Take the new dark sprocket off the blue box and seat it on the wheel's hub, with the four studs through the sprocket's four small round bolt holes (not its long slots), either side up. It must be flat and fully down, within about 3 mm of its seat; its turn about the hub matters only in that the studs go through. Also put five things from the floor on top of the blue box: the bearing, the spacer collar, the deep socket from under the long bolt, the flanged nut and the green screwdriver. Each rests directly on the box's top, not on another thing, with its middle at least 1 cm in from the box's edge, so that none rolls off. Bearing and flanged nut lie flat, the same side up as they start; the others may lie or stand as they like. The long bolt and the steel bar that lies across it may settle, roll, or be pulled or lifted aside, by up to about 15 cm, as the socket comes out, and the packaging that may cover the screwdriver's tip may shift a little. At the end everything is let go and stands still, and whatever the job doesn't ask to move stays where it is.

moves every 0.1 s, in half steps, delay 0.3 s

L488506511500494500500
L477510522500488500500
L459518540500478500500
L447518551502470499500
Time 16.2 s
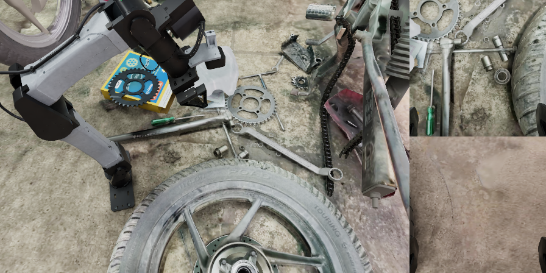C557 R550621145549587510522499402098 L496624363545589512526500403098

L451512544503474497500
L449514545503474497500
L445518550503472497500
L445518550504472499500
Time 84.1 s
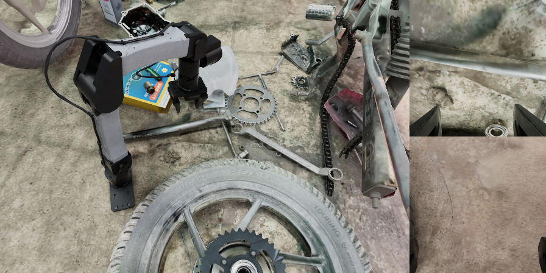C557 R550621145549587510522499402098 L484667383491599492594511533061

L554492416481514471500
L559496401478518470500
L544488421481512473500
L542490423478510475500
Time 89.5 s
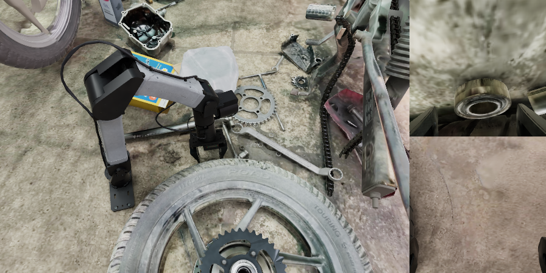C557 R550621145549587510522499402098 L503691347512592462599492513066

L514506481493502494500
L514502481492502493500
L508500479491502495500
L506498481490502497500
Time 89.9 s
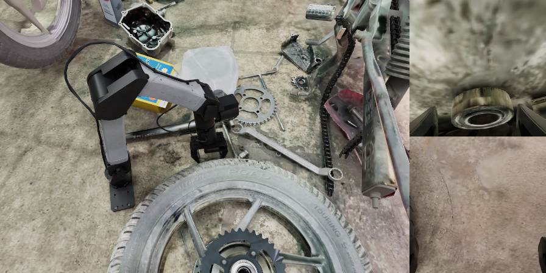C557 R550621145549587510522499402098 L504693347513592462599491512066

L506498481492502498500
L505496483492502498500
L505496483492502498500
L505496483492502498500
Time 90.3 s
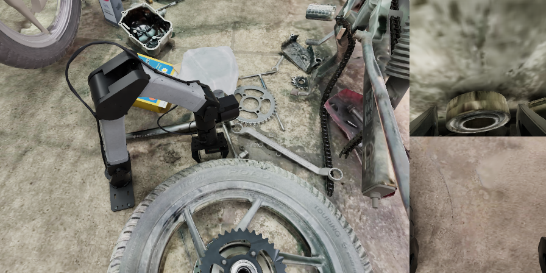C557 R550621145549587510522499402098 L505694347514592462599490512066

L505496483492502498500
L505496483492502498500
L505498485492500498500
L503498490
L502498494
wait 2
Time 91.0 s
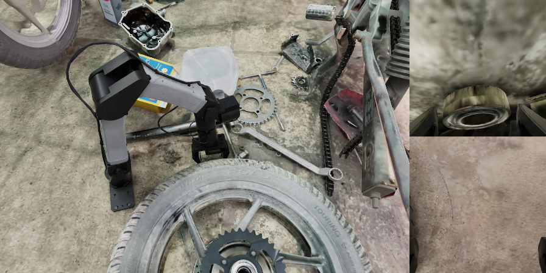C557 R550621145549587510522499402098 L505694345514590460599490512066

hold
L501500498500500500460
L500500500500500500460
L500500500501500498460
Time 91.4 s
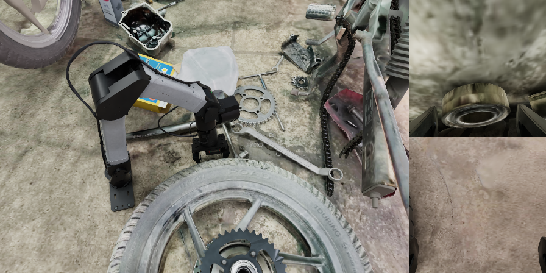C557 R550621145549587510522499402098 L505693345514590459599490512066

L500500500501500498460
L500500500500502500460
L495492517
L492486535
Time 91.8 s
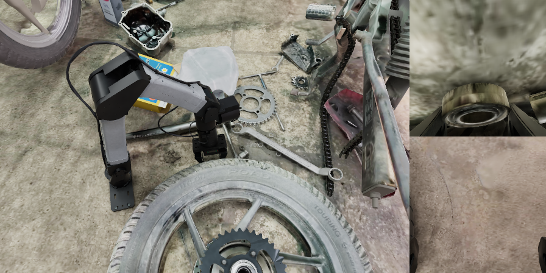C557 R550621145549587510522499402098 L505693344514590459599490512052

L496448534501498498490
L503410532504494495490
L495386546507484490490
L480372567513472483490
L465400581513466483490
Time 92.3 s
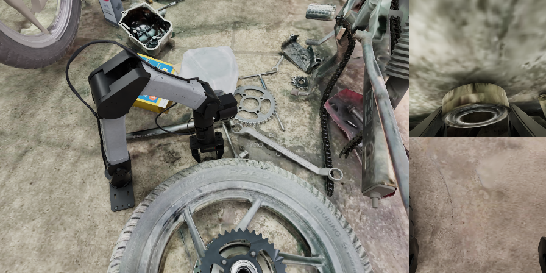C557 R550621145549587510522499402098 L502691346510589456599496513052

L458432579512466487490
L451456575511468493490
L461468553508478494490
L454472551510480495490
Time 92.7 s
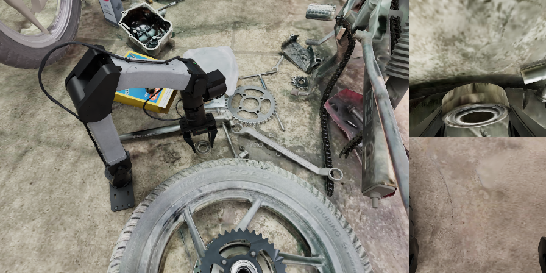C557 R550621145549587510522499402098 L497678352517590459597493525052

L443476552507478496490
L432474561509474498490
L449478545509482498490
L449478545509484498490
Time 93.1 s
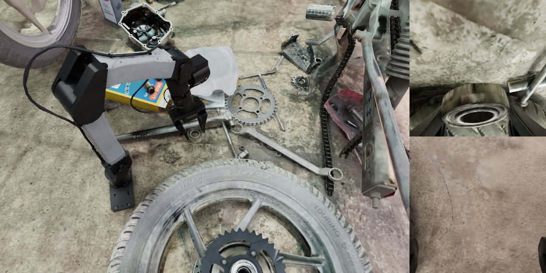C557 R550621145549587510522499402098 L490673363526590464590491543052

L441478551509480498490
L431474563511474497490
L450476548511484497490
L450474548513484498490
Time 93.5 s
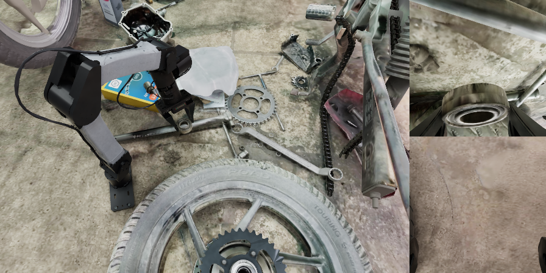C557 R550621145549587510522499402098 L482672370530590468584492554052

L444472554513480498490
L432470567513474498490
L452470555513482498490
L452472555515482500490
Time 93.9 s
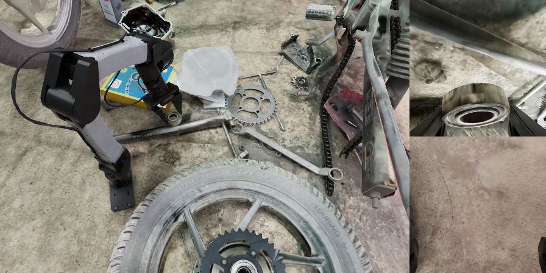C557 R550621145549587510522499402098 L472671378534590472574492567052

L446476557512480502490
L429476569510472501490
L449480552508482502490
L448482549510482503490
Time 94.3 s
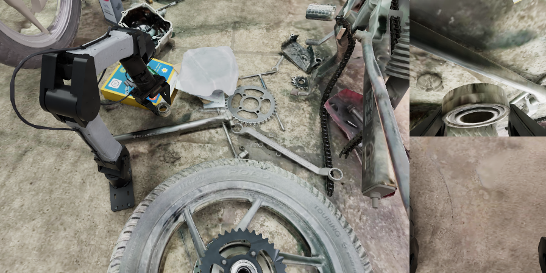C557 R550621145549587510522499402098 L464669386539590480564490576052

L442480554510478503490
L426478566510472503490
L423480569510470503490
L422482566508470502490
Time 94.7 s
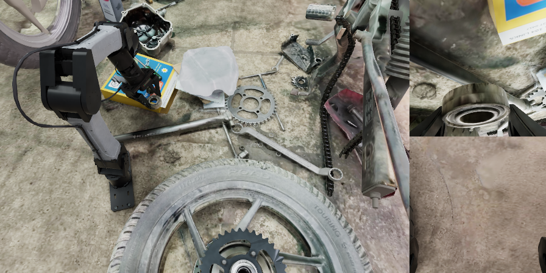C557 R550621145549587510522499402098 L455668393541590486552489585052

L425482563507470504490
L425482563507468504490
L422482565507466504490
L420482564507466504490
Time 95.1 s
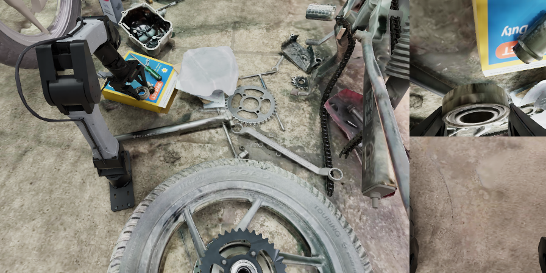C557 R550621145549587510522499402098 L444668403543590495537488592052

L420484564507464504490
L420484564507464504490
L420482564507464504490
L420492566507464504490
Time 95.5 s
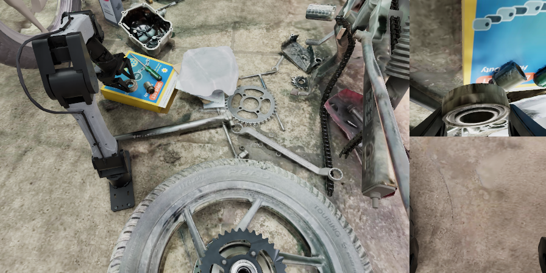C557 R550621145549587510522499402098 L433668411543590502520489597052

L422502565509464505490
L427506557507466504490
L447516538505476504490
L465520527505484504490
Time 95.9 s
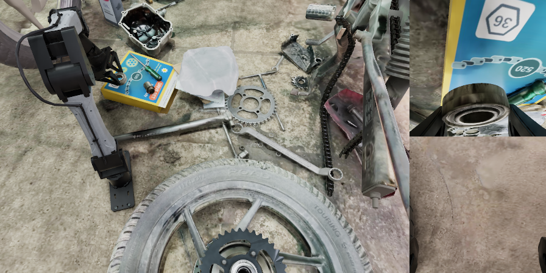C557 R550621145549587510522499402098 L422669421541591510502488599052

L479522515503492503490
L484526504500494500490
L486528498
L486516498
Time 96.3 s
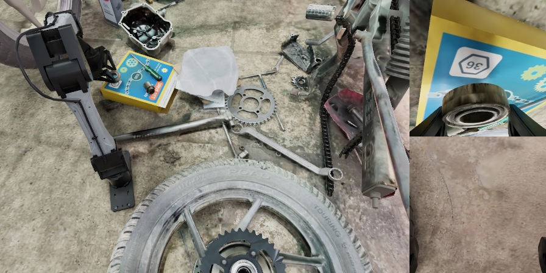C557 R550621145549587510522499402098 L415673427538591517492485599052

L485510500
L486508504
L486514506
L486516504
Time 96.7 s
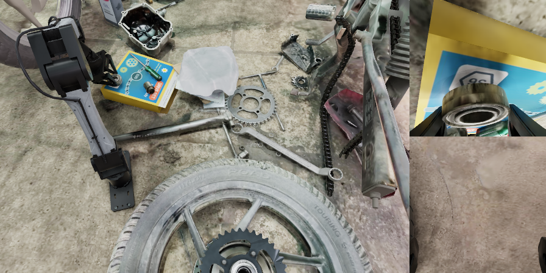C557 R550621145549587510522499402098 L415678427539591517491486599052

L486516504
L489508503
L489502501
L490498499
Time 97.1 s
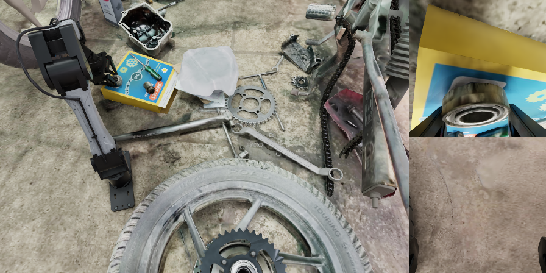C557 R550621145549587510522499402098 L415680428538591517491486599052

L490498499
L490498499
L490498499
L490498499
L490498499
L490498499
L490500499
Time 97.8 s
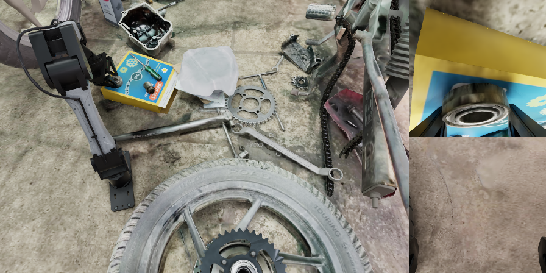C557 R550621145549587510522499402098 L415681428539591517491486599052

L492500500
L492500500
L494500500
L494500500
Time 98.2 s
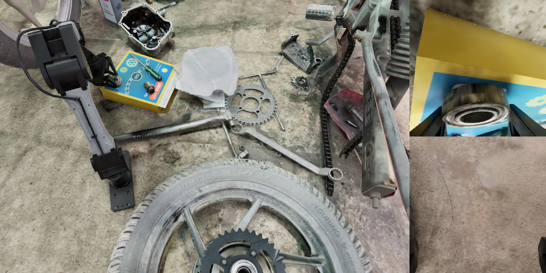C557 R550621145549587510522499402098 L414681428539590518489485598052

L494500500
L494500500
L494500500
L494500500
L496498501
L496498501
L496498501
L496498501
L496498501
L496498501
L496498501
L496498501
L496498501501500502524
L496498501501500502524
L498498499501500502520
L506496500
L510496501
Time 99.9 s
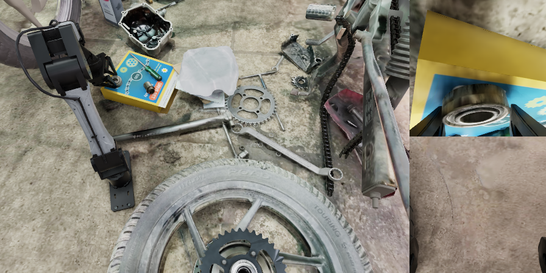C557 R550621145549587510522499402098 L413681428539591518489485598065

L512496502
L506468502
L497440503501506498500
L517412492503518503496
L539402482510532509500
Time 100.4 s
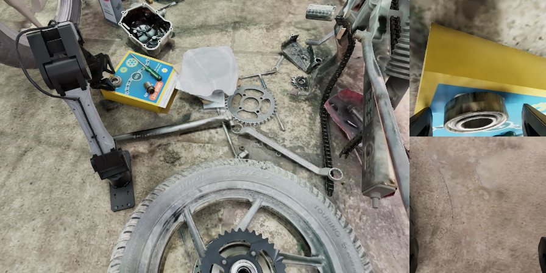C557 R550621145549587510522499402098 L412681428537591518488486598075

L568428468509538511489
L584446471513540512491
L594468465510540509500
L575490464503530505500
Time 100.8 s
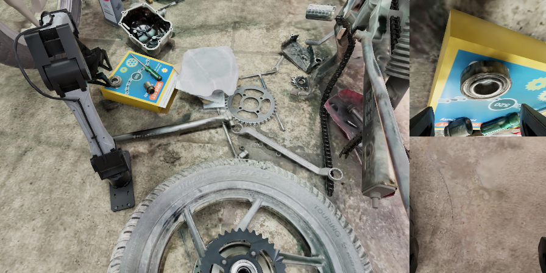C557 R550621145549587510522499402098 L412673425537592513492490599072

L573496463501528504492
L578496461501528504492
L592492457502532507500
L573490465503526505500
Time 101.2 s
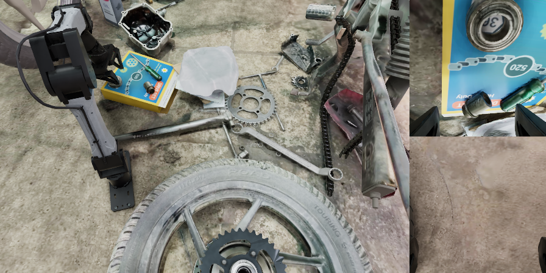C557 R550621145549587510522499402098 L424667420532594511512485598061

L571492465503524505491
L575496460503526505491
L589496453500530506500
L569492464501522504500
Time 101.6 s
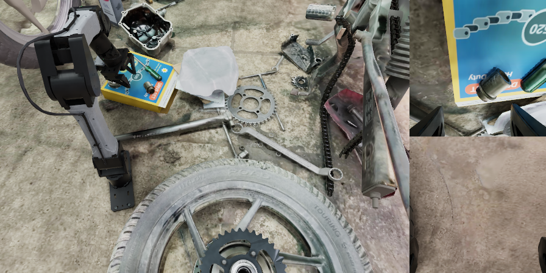C557 R550621145549587510522499402098 L435666414529595507526485595054

L567494464501520504493
L571498457500522506493
L588498451500528506500
L566496461501520504500
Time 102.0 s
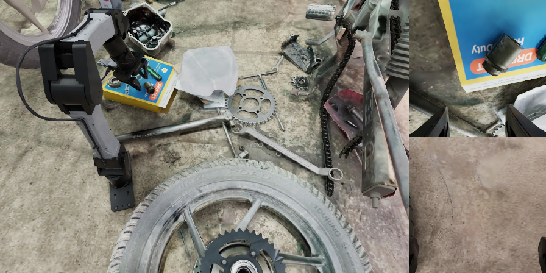C557 R550621145549587510522499402098 L445666410527596504539486591048

L564498461501520504495
L569500456500522506495
L584500450500528506500
L564500461501520504500
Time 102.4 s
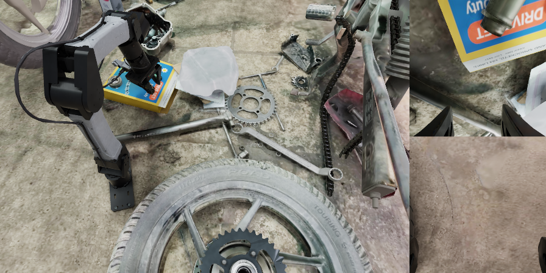C557 R550621145549587510522499402098 L457666404522597501551487585040

L562500460501520504495
L568502455500522506495
L582502449500528506500
L561502462501520504500
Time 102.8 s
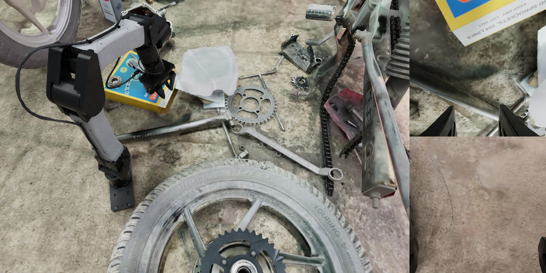C557 R550621145549587510522499402098 L467666399519598499562489578037

L562504466500520506500
L571504465500522506500
L587504459500528506500
L568500468501520504500
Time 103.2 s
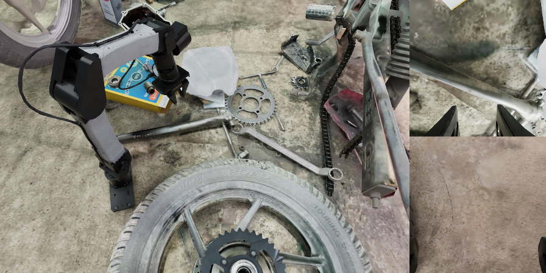C557 R550621145549587510522499402098 L477666392514599498573491568033

L566502468501520504500
L572502463502522507500
L585504454502528509500
L565504463500522506500
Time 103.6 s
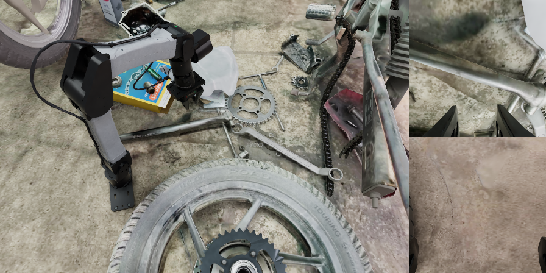C557 R550621145549587510522499402098 L487667387511599497581493559033

L563504464500522506500
L568504460500524508500
L583506452500530508500
L563506458498522508500
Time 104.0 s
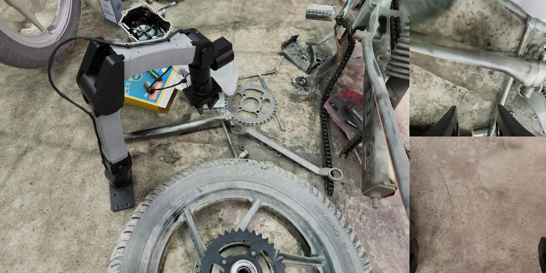C557 R550621145549587510522499402098 L499668382507600498588494547033

L560506459500522508500
L565504457500526508500
L582508449502532509500
L561508456500526506500
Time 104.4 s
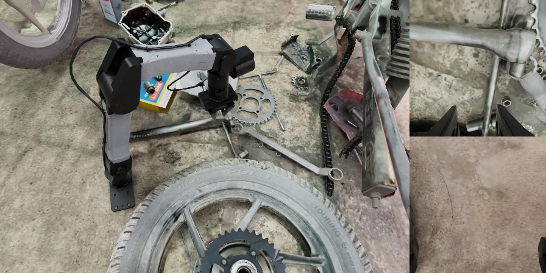C557 R550621145549587510522499402098 L510669377503600498593498536033

L559512457500526508500
L556512458500526508500
L563516458500526508500
L550518457499526510500
